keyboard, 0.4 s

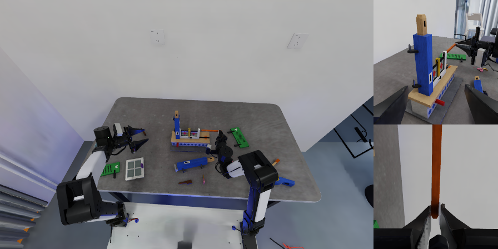R 209 737 549, 4 -1 100, 0 -100 -1, 8. L -209 647 461, 88 15 44, 45 -1 -89, 64. Camera 890, 1 77 64, 100 -1 0

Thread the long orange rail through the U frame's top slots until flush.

R> a9 x8
